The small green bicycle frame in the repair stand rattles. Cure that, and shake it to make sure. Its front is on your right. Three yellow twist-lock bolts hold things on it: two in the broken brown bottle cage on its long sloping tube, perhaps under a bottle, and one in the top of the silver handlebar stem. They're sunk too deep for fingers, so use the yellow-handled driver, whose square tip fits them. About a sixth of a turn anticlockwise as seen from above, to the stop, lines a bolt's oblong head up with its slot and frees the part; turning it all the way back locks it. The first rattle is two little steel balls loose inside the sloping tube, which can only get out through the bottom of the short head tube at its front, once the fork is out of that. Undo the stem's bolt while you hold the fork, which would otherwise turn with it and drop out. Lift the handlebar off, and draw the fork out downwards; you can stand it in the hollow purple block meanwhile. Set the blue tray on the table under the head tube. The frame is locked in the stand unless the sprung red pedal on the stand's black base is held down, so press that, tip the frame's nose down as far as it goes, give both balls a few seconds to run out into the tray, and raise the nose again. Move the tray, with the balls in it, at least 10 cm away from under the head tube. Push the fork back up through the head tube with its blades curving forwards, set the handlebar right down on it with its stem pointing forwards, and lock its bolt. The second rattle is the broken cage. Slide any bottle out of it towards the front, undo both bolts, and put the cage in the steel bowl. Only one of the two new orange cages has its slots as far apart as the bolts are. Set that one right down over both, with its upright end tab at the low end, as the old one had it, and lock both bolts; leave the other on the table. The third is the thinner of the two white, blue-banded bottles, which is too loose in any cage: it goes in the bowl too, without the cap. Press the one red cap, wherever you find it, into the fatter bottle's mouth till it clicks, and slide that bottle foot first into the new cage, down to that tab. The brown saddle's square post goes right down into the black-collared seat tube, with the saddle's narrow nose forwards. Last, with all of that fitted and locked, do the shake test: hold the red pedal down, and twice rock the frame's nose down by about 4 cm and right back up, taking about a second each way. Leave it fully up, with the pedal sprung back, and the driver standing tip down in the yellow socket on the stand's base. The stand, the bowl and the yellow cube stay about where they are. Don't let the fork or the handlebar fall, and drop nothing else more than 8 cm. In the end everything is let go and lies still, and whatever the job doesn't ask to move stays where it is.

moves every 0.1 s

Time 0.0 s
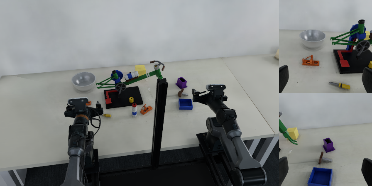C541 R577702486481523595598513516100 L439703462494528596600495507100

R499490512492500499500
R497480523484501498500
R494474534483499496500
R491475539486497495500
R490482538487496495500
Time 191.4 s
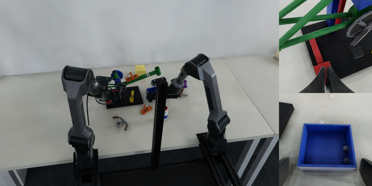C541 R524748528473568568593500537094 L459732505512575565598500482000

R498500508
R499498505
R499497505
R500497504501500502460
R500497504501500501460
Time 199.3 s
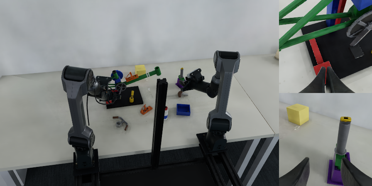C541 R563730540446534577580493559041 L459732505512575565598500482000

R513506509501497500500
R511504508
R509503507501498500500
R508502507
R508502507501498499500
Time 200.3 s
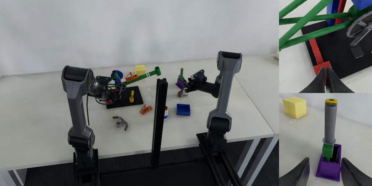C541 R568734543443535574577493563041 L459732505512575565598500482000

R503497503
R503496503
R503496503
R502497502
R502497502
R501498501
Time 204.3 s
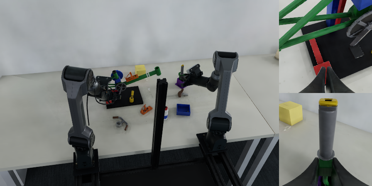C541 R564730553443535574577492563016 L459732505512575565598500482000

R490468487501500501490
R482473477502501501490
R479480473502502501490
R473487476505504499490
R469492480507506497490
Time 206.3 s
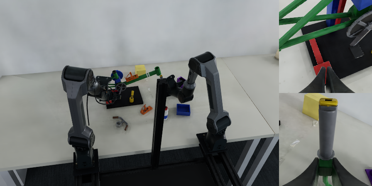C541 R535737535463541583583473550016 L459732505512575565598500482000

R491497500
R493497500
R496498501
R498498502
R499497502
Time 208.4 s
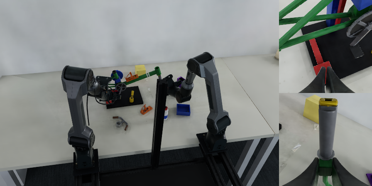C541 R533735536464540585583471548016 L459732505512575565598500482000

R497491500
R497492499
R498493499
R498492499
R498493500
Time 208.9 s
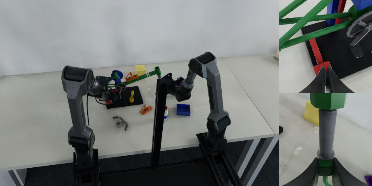C541 R533733535464540584582471549016 L459732505512575565598500482000

R498493500
R499496500
R500498500
R500498500
R500498500
R500498500
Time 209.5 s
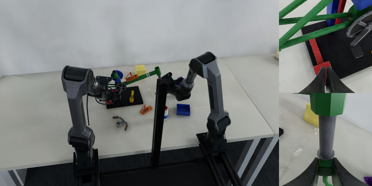C541 R532732535464540584583471549016 L459732505512575565598500482000

R500498501
R500498501
R499498501
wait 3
R500495501500496500500
R499491501498492500500
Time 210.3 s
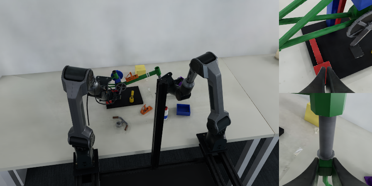C541 R533732535463542583582471550016 L459732505512575565598500482000

R498488500497489499500
R496485500498488500500
R496485500498487500500
R498491499495488499500
R498491499495488499500
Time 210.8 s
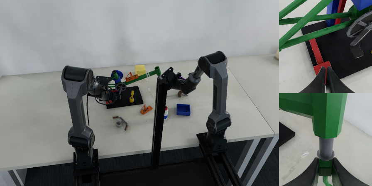C541 R531727535450545574571473565016 L459732505512575565598500482000

R498490499495488499500
R497489499496487500500
R497488500496487500500
R497488500496487500500
R496487500496488500500
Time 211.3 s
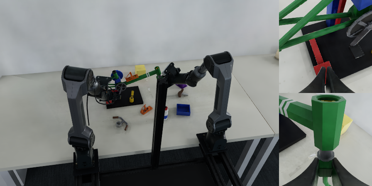C541 R530723534438550561558476578016 L459732505512575565598500482000

R496487499496488500500
R496487499496488500500
R497491500497492500500
R499495500498495500500
hold
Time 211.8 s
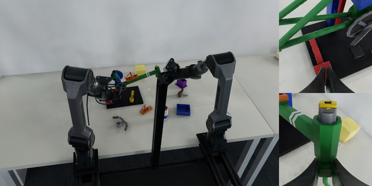C541 R529719534432553551547479585016 L459732505512575565598500482000

hold
hold
hold
R500500500500501501490 L503501490501507503514
L507502480502515505510
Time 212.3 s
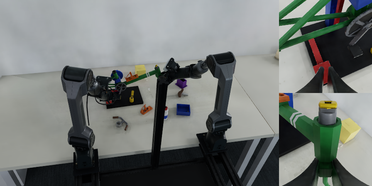C541 R529718534431553550547479586016 L459732504513574566598502478008

R499500499500500498490 L512505469502522506516
R499499498500500496490 L516508463500524505509
R499499499500500497490 L518509459499524503514
L518510457497523502510
L514508467497517501505
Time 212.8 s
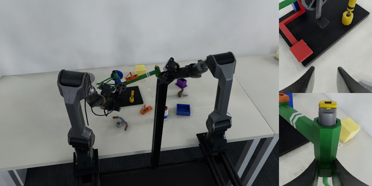C541 R529718534432554550547479586016 L465734490529576559585508448029

L513509466496516500510
L513510464495516500510
L512511462494515500505
L510510465494513500509
L507508471494510500509
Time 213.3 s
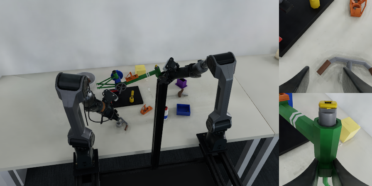C541 R529718534433554551547478586016 L469737477538579548573506432045

L506507476495508500500
L505507479496507500500
L504506481496505499500
L503505484497504499500
L503505485497504499500
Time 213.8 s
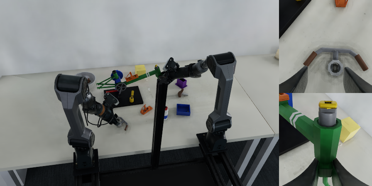C541 R529718534433554551547478586016 L470738471542581542567504426047

L503505485497504499500
L503504485497504500500
L503504487497503500500
L502504490497502499500
L501504492
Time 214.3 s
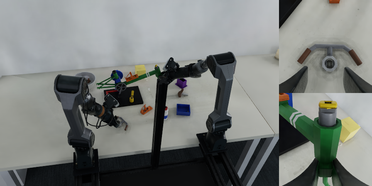C541 R529718534433554551547478586016 L471739469543581539564503423047

L501503493
L501503493
L501504493
L501503493
L501503495
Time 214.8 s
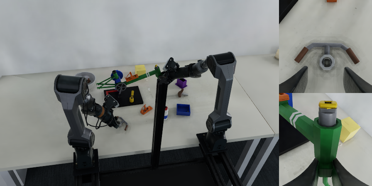C541 R529718534433554551547478586016 L471739468544582538564501423047

L501502497
L500501498
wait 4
L505508503
L510516506
L511518508
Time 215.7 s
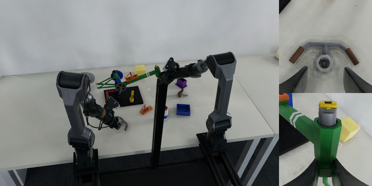C541 R529718534433554551547478586016 L472743468544582536564499423047

L509515509
L508512509
L508511509
L506506508
L505501508
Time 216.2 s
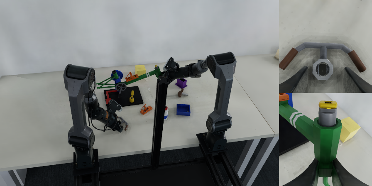C541 R529718534433554551547478586016 L475748469543583536565499424047

L504498507
L503497506
L503497506
L503497506
L502498505501501500460
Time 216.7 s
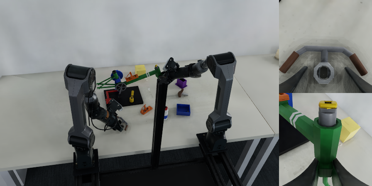C541 R529718534433554551547478586016 L475748470543582537565500424039

L501499503501501500460
L501500501500501500468
L500500499500501500475
L500500500500501500474
L500500500500500500474
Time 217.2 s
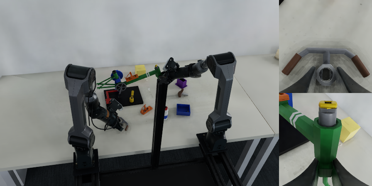C541 R529718534433554551547478586016 L476748470544582537564500423026

L500486502
L499472503501499500490
L498460518508496501490
L496457531513492502490
L497454542517489501490
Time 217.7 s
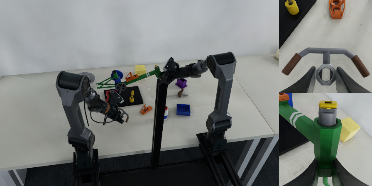C541 R529718534433554551547478586016 L476735477543578546566508425026

L499451547518488500490
L502449547516488498490
L504448546515488498490
L507448544513488496490
L509448543511489496490
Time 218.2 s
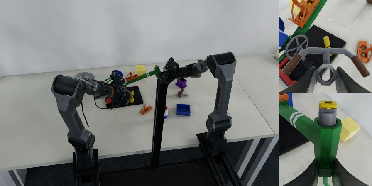C541 R529718534433554551547478586016 L479715497537564567576521439026

L514448542509489494490
L517450541506490493490
L523455539502490491490
L528459538499491490490
L530469532496493490490
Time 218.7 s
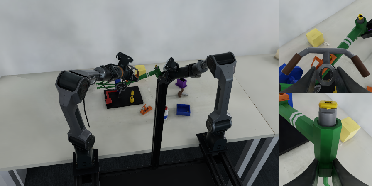C541 R529718534433554551547478586016 L489695515534554577585517451026

L530477527494496491490
L530483522493498492490
L533488520491500491490
L536491519490501491490
L538493517490501491490
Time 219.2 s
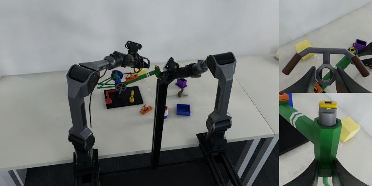C541 R529718534433554551547478586016 L503689526539557572588501452026

L538497514489502490490
L534500511489503490490
L530502508490504491490
L525502505491504493490
L516500502494502495490
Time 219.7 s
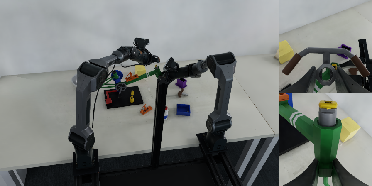C541 R529718534433554551547478586016 L515690531548561563585485450026

L512502500496502497490
L510503500497502497490
L510504499497502497490
L509504499498501498490
L509503499498501498490
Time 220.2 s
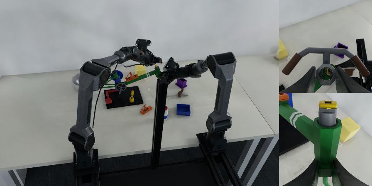C541 R529718534433554551547478586016 L518693532550562560584481450026

L509502499498501498490
L508502500498501497490
L507500499499501497490
L505498499
L503496499
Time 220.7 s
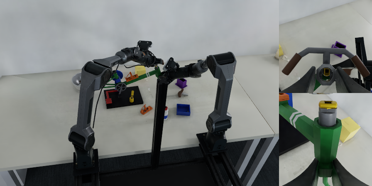C541 R529718534433554551547478586016 L520695532552562558583478449026

L502495499
L502495499
L502495499
L502495500
L501495500
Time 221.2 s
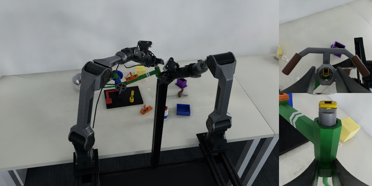C541 R529718534433554551547478586016 L520695532552562558583477449026

L501496500
L501497500
L500497500
L500497500
L500497500
L500497500
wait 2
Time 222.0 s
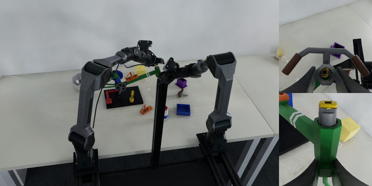C541 R529718534433554551547478586016 L521694532553562559583477449026

hold
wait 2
L500504501499500501490
L501507503
L501508502
L501511502
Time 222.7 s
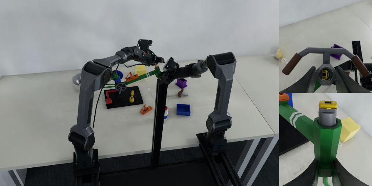C541 R529718534433554551547478586016 L521693533553561559583478449026

L501514501497500502490
L501514501497500502490
L501513501497500502490
L501513500497501501490
L501513500497501501490
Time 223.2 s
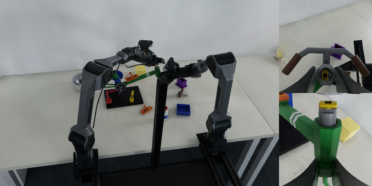C541 R529718534433554551547478586016 L521695533552561559583478449026

L501515500497501502490
L501516500497500502490
L501514500497500502490
L500512500497500501490
L500510500
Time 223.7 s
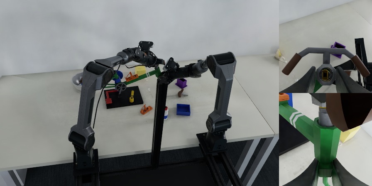C541 R529718534433554551547478586016 L522696533552562558583478449026

L500509499
L500509499
L499510500
L499508499
L500506499
L499503500
L499502500
L499502500
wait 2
L501504500
L503506500498500501490
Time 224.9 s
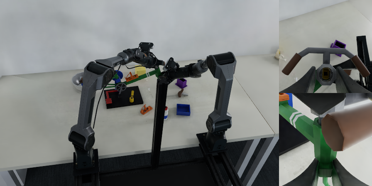C541 R529718534433554551547478586016 L522699533552564557583477450026

L503506500
L502506501
L503506501498500502490
L503505501
L502502500
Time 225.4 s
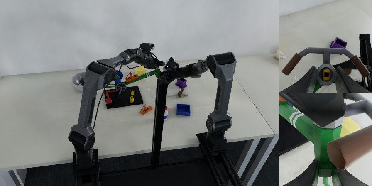C541 R529718534433554551547478586016 L523701534551566555584476451026

hold
hold
L501502500
hold
hold
